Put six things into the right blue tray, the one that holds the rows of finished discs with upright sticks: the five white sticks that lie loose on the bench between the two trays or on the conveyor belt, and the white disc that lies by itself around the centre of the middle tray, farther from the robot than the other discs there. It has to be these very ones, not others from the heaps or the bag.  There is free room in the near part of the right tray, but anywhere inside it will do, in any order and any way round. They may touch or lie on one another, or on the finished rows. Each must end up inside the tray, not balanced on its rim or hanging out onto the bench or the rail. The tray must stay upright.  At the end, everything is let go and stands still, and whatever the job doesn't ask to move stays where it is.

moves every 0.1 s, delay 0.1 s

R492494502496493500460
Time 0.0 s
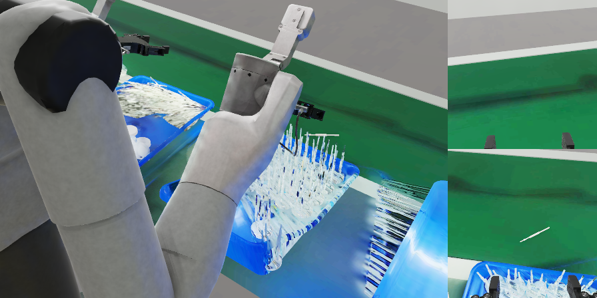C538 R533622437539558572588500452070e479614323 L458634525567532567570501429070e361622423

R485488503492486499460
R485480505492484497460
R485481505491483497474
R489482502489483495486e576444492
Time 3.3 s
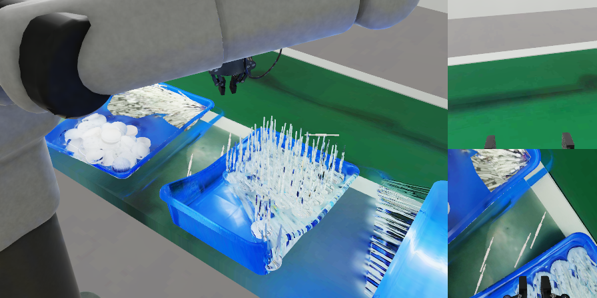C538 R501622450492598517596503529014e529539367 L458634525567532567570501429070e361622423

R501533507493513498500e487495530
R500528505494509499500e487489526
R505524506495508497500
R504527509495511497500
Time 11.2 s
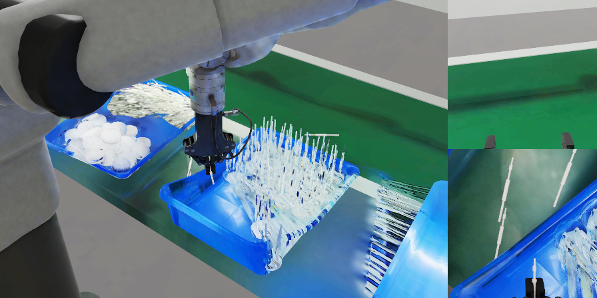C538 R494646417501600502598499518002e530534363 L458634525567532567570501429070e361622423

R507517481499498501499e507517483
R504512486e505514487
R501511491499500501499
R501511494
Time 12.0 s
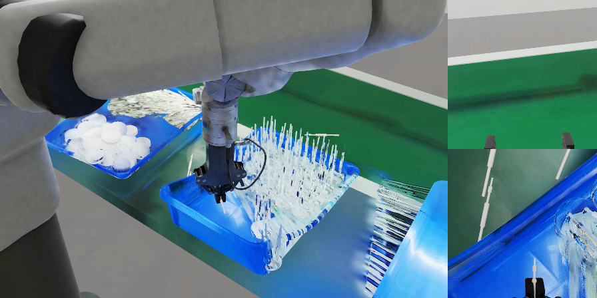C538 R498655410500600501598500522002e532541357 L458634525567532567570501429070e361622423

R502509496499499500499e501510496
R502508496e501510496
R500505497500500501514
R499502498500501501513
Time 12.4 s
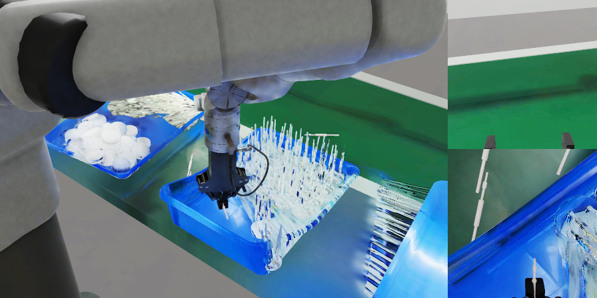C538 R499657409501600500597499523003e533544356 L458634525567532567570501429070e361622423

R499501499500501501509
hold
hold
hold
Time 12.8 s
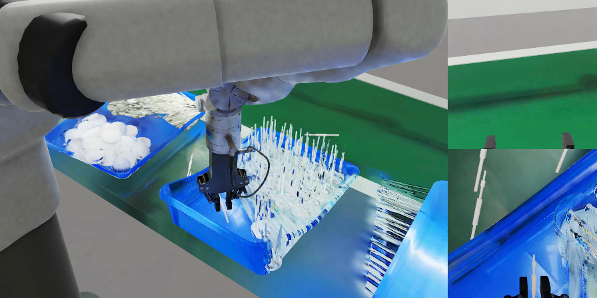C538 R499657409500600500598500522013e533544355 L458634525567532567570501429070e361622423

hold
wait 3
R496477504500502499500
R491454509500504499500
R486451526502504498500
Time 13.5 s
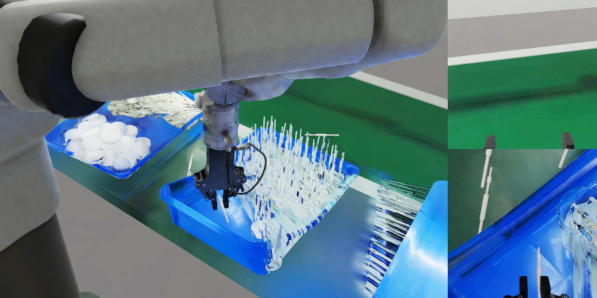C538 R497652408499600499598501519013e533542356 L458634525567532567570501429070e361622423

R483460535502505498500
R485478539501504498500
R491490540501503497500
R492496538500503498500
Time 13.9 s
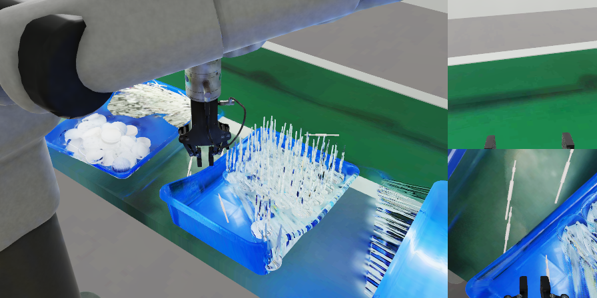C538 R490640421500600500599500511013e529534365 L458634525567532567570501429070e361622423

R494497524
R501504523501502498500
R504510528500504499500e488503524
R504512534500505499500e486507528
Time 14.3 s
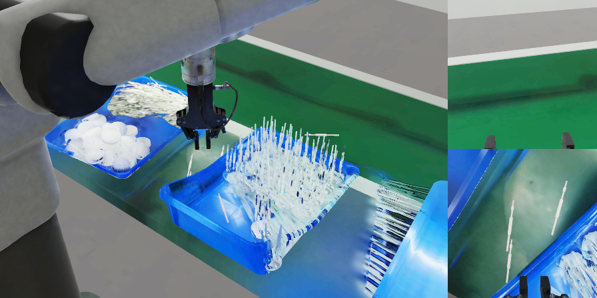C538 R490640433502600500600498506013e525533375 L458634525567532567570501429070e361622423

R503509522499503499500
R506512519499502499500
R510515521500503500500
R511516520500503500500
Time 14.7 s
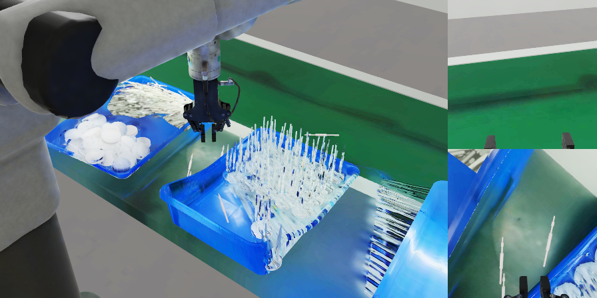C538 R493644443503600500600497501013e521537383 L458634525567532567570501429070e361622423

R508513516499502500500
R504508511
R503508507500501499500
R503510505
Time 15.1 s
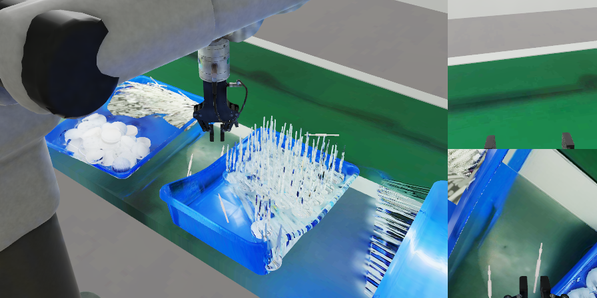C538 R496648449503600500600497498013e519541387 L458634525567532567570501429070e361622423

R503510504
R503508503
R502507502499501500500
R502507502
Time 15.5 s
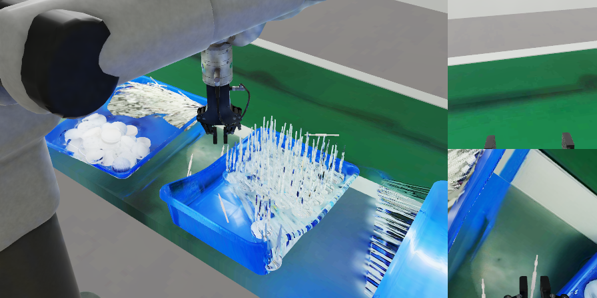C538 R498652451503600500600497497013e518544388 L458634525567532567570501429070e361622423

R502507502
R502507502
R501505501
R499502500e501505499
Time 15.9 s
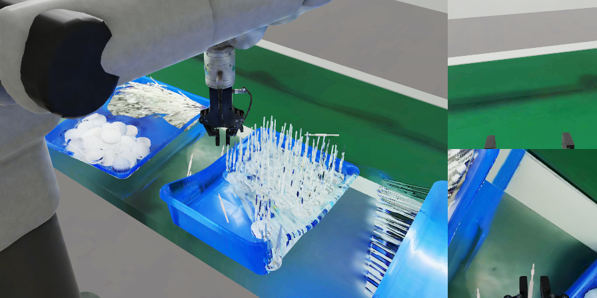C538 R499654452503600500600497496013e518546389 L458634525567532567570501429070e361622423

Re501504499
hold
hold
hold
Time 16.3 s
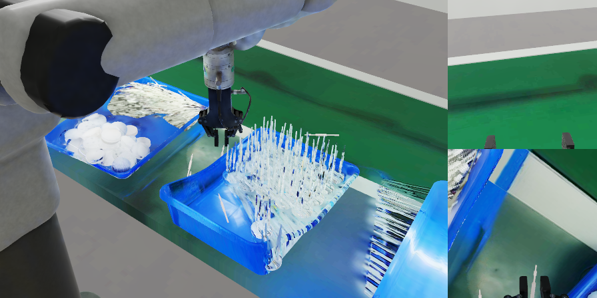C538 R498654452503600500600497496013e518547389 L458634525567532567570501429070e361622423

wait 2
R502508500
R502515500
R499515499
R497511499
R498507500500501500495
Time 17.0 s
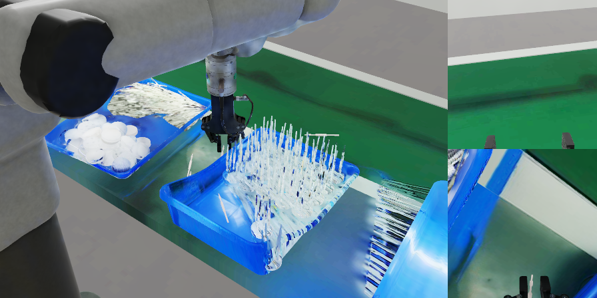C538 R500658452504600500600496496013e517550389 L458634525567532567570501429070e361622423

R498505500500501500495
R498504499500500500489
R499503498500500500492
R499502498
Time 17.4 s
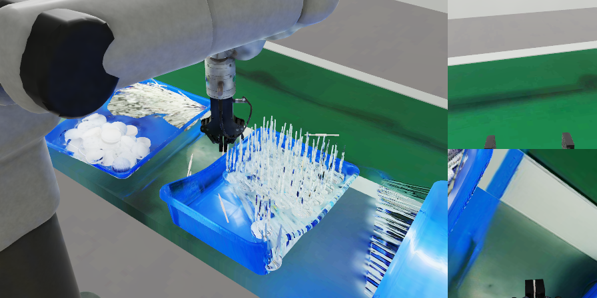C538 R499659453503600500600497495002e517551389 L458634525567532567570501429070e361622423

R499501498
R491494499
R484487501
R486473503
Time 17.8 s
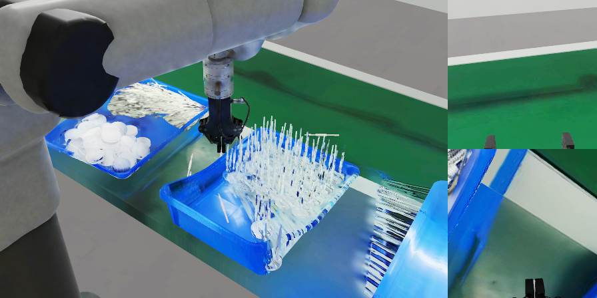C538 R498658452503600500600497494002e517550389 L458634525567532567570501429070e361622423

R490462504e503482496
R497473504e503490496
R499491503
hold
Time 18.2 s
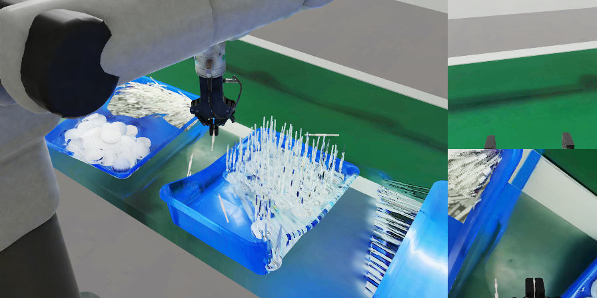C538 R494648453503600500600497495002e518544388 L458634525567532567570501429070e361622423

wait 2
R495484482500497500499
R491468465500494500499
R493474463500494500499
R494488465500495499499
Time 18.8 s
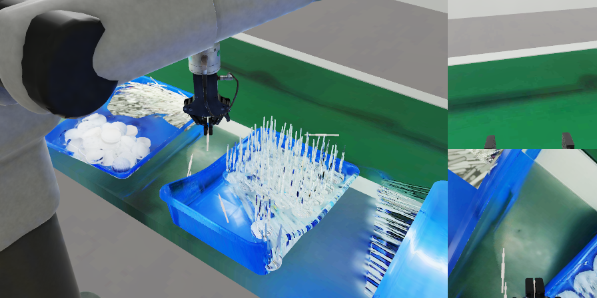C538 R492643446503600500600497500002e521540384 L458634525567532567570501429070e361622423

R493495464499495499499
R495496476500496500499
R499503477500496500499
R500510470500495500499
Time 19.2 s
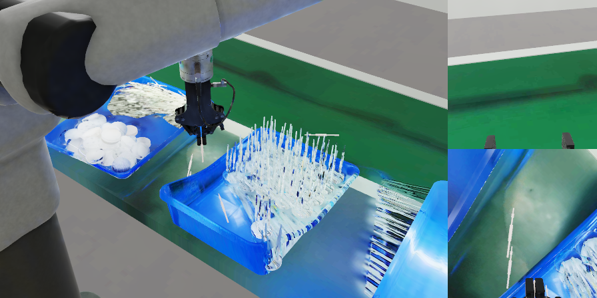C538 R489640432504600500600496508002e525535375 L458634525567532567570501429070e361622423

R498514464499494501499
R497511474499497501499e506501487
R501514476499497501499e505503488
R506517476500495500499
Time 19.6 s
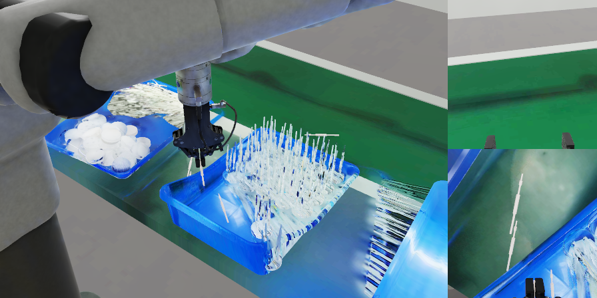C538 R489644422504600501599496515002e529537369 L458634525567532567570501429070e361622423

R505519474499497500499
R502517477499498501499
R501511486
R501510490499499501499
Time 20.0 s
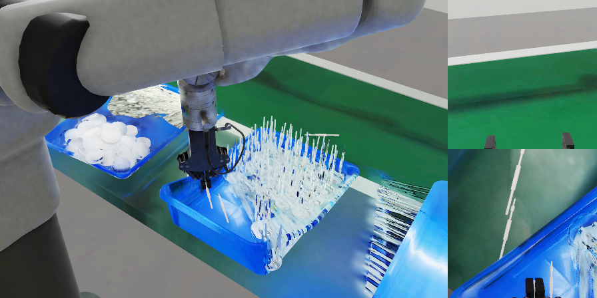C538 R491650414504600501598496520002e531540363 L458634525567532567570501429070e361622423

R502511493
R502512492
R502510494499500500499
R502508495
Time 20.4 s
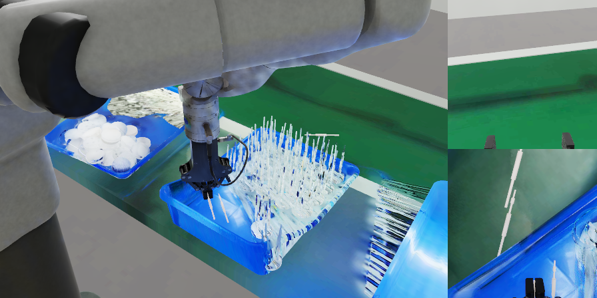C538 R492654411504600501598496521002e531542362 L458634525567532567570501429070e361622423

R501507496500499501499
R501508495e502508494
R502508494
R501505497
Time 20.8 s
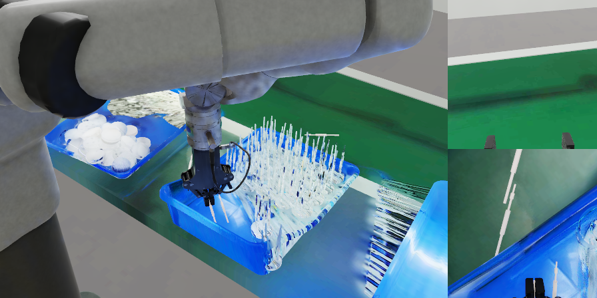C538 R493657410503600501597497522002e532544361 L458634525567532567570501429070e361622423

R500502499500500500514
R500500500500500500513
R500500500500500500510
hold
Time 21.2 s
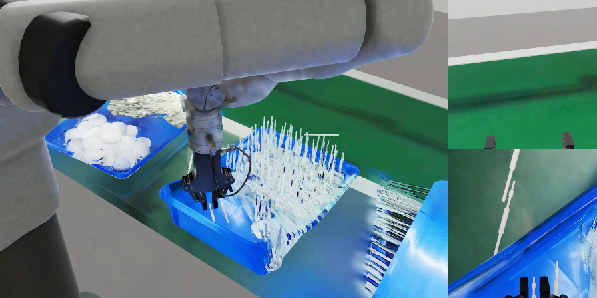C538 R493658409503600501597497522012e532545360 L458634525567532567570501429070e361622423

hold
hold
R497481508500502500500
R494462517500505501500
R492459530502505500500
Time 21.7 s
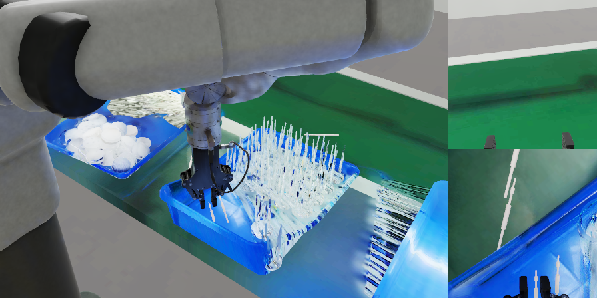C538 R492653410502600499598498519013e532543361 L458634525567532567570501429070e361622423

R492466533502505500500
R492480533501504500500
R493491532501504499500
R491505531501505500500
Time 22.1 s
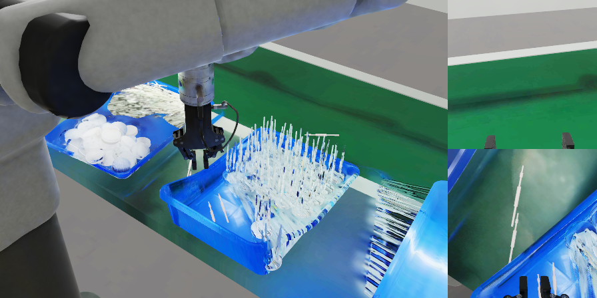C538 R488642422501600500599499511013e529537368 L458634525567532567570501429070e361622423

R490512531501505500500
R489514524499504501500
R491515518499502501500
R493515513500502501500
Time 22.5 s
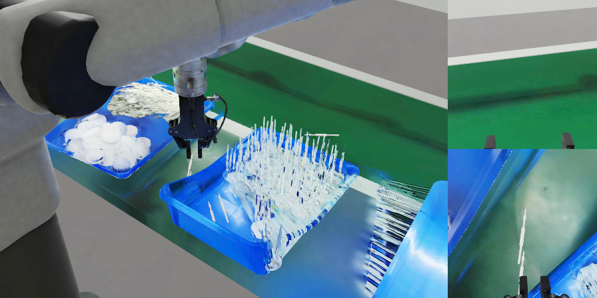C538 R485646432501600500600499504013e525539378 L458634525567532567570501429070e361622423

R494513509
R495511508500501500500
R495509507e498515504
R496507505e500516501
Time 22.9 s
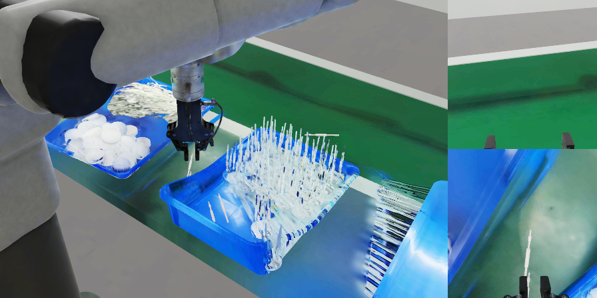C538 R484651436500600500600500502013e523543382 L458634525567532567570501429070e361622423

R496507504500501501500
R498506504
R498506505500501500500
R497505505
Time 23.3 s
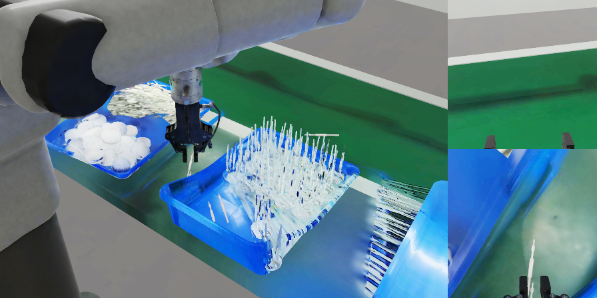C538 R483653438500600500600500501013e522547382 L458634525567532567570501429070e361622423

R497503503e500509500
R498501502e501508498
hold
hold
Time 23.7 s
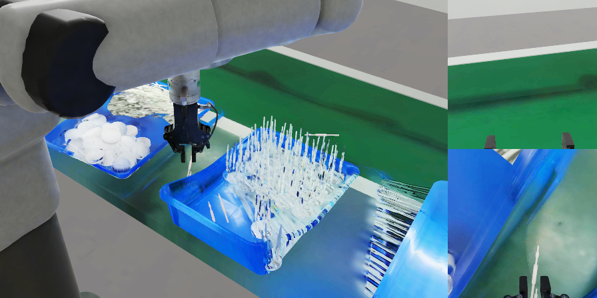C538 R482654439500600500600500501013e522550383 L458634525567532567570501429070e361622423

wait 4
R501508500
R502516501500501500500
R499515499
R497511498e500515498
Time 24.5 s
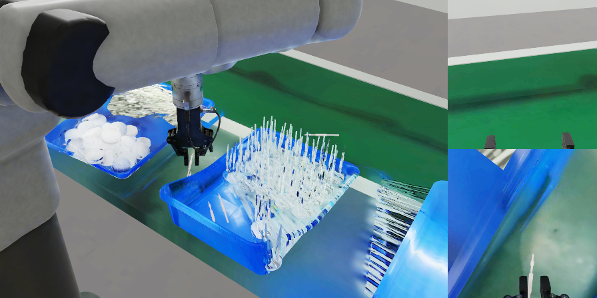C538 R483658440501600501600499500013e522552383 L458634525567532567570501429070e361622423

R497507499499500501495e500513497
R497505499499500501495
R499504498500500500489
R500503498500500500492
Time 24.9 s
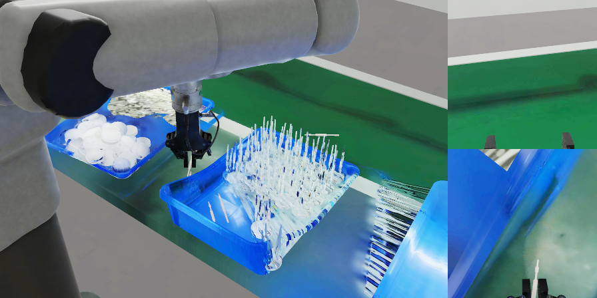C538 R482659440500600500600500500005e522556383 L458634525567532567570501429070e361622423

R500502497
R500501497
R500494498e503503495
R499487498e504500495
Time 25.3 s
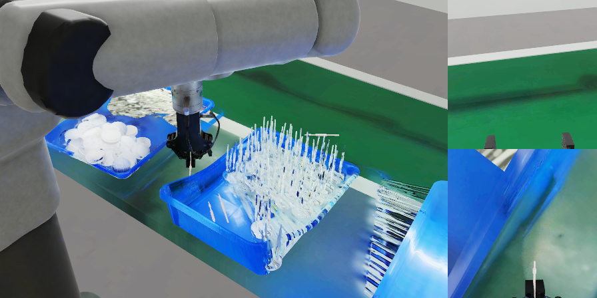C538 R483659440500600500600500500002e522556382 L458634525567532567570501429070e361622423

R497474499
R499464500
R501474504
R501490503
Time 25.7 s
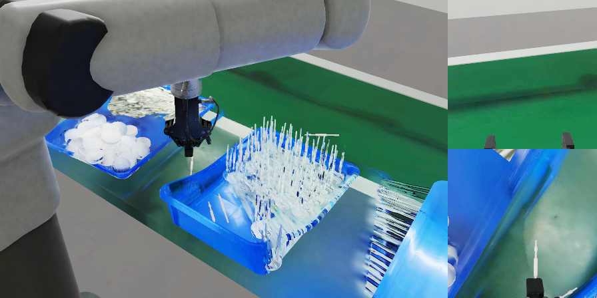C538 R482650439500600500600500499000e524552380 L458634525567532567570501429070e361622423

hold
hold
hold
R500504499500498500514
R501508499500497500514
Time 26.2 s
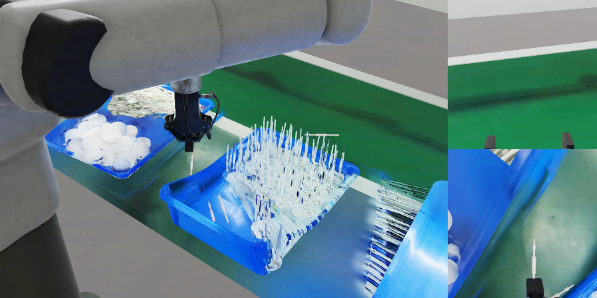C538 R483649439500600500600500500001e524551380 L458634525567532567570501429070e361622423

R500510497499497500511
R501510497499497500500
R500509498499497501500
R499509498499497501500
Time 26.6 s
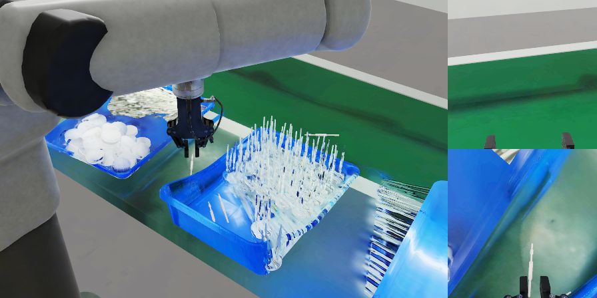C538 R484652439500600500600500505013e524553380 L458634525567532567570501429070e361622423

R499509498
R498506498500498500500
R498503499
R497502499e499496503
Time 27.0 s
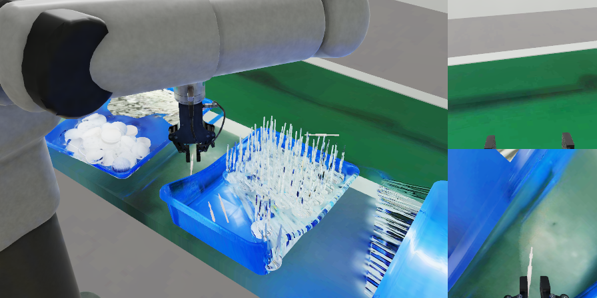C538 R484654439501600500600499507013e524555380 L458634525567532567570501429070e361622423

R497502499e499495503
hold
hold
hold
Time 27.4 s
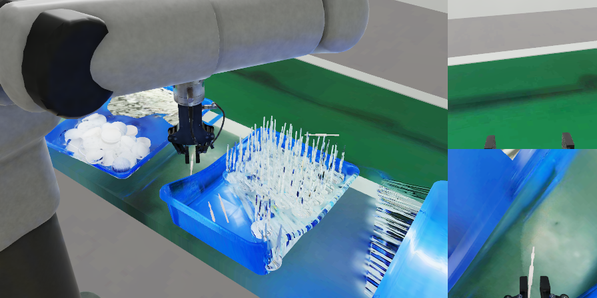C538 R484654438500600500600500508013e523554380 L458634525567532567570501429070e361622423

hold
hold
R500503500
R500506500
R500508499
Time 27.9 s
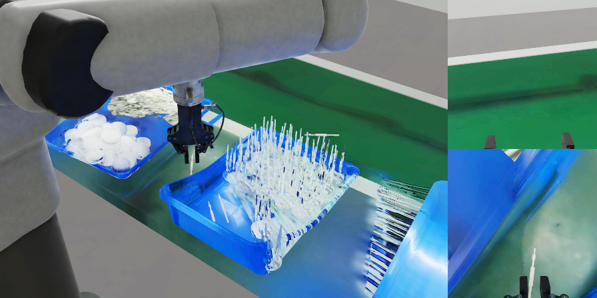C538 R484655439501600500600499508013e523554381 L458634525567532567570501429070e361622423

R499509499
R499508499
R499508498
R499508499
